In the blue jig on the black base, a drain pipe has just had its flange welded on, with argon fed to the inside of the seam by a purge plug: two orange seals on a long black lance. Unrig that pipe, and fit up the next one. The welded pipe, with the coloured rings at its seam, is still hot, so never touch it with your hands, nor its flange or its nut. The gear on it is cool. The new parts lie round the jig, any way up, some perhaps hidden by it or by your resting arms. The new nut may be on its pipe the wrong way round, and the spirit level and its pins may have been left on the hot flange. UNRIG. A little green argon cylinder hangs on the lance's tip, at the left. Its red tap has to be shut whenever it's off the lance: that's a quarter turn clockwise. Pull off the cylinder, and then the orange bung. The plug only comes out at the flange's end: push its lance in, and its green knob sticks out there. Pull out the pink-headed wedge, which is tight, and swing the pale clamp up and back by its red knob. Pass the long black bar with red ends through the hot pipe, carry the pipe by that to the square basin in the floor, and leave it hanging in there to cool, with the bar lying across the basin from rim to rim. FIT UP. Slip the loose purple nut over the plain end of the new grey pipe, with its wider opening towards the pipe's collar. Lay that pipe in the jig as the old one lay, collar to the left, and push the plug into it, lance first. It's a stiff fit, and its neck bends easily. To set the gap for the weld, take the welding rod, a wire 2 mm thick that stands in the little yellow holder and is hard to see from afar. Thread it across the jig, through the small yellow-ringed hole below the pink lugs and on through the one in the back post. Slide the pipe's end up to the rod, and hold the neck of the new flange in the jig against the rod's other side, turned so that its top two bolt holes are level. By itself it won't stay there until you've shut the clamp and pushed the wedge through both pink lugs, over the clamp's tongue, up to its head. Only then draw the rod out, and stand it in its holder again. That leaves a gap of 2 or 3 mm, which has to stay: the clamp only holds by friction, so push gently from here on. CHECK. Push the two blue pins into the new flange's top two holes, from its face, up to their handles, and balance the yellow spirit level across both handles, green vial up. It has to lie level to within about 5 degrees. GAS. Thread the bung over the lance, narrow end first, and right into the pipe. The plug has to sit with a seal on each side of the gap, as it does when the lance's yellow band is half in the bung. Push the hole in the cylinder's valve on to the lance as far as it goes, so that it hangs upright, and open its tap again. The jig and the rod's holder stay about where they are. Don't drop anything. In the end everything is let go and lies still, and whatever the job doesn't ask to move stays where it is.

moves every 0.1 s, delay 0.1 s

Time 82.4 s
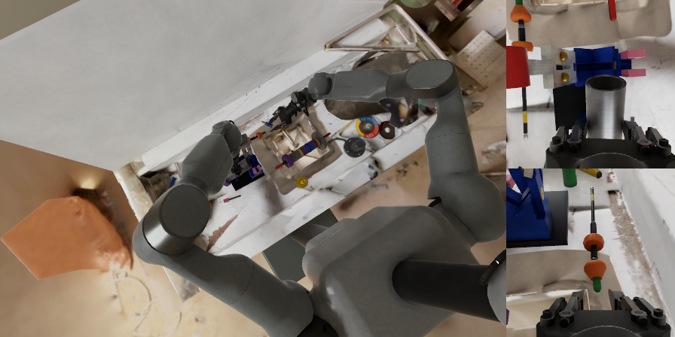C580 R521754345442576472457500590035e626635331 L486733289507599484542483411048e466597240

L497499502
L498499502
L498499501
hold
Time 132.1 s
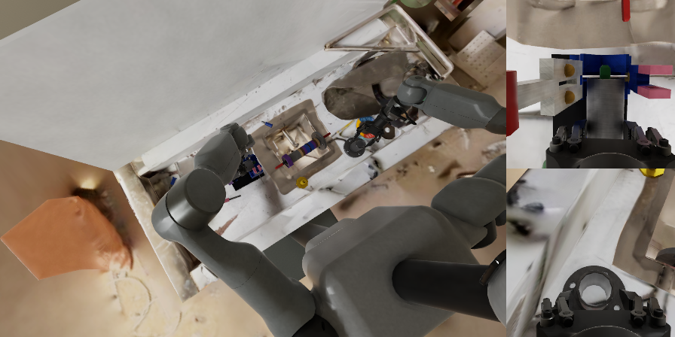C580 R628754325475588460414500552064e692635295 L488743291505599484548483414048e471602249

R500502496499499500460 L505500503
R500501498499500500460 L505500503
R500501498500500500460 L505500503
R500501499500500500460 L505501503
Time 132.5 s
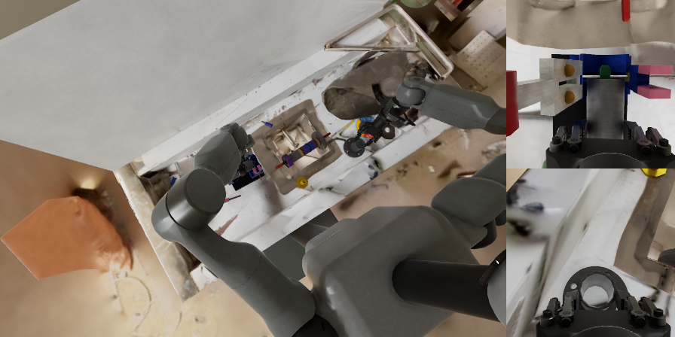C580 R628755324476588459414500552048e692635295 L488743291505599484548483414048e471602249

R500501498500500500460 L505500503
R500493499501499500490 L505500503
R500485499502499499490 L505500503
R498485503509497497490 L505500503
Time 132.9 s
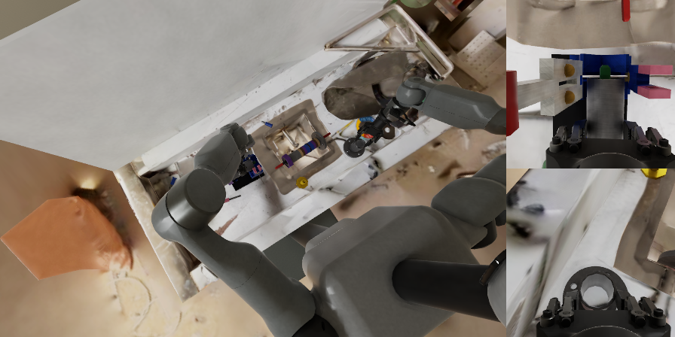C580 R628755324476588460414500551048e692635295 L488743291505599484548483414048e471602249

R495488507514496495490 L505500503
R492489504517494494490 L505500503
R491489505519493494490 L505500503
R491489504519493493490 L505500503
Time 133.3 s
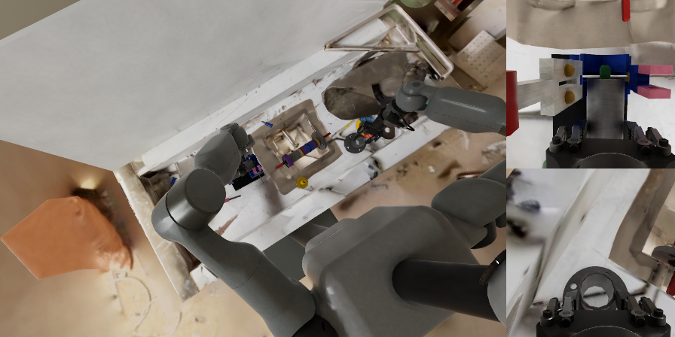C580 R627751327484596475412498547048e694628292 L488743291505599484548483414048e471602249

R491491504519493493490 L505500503
R489493503519492494490 L505500503
R490496501518493493490 L505500503
R490499500518493493490 L505500503
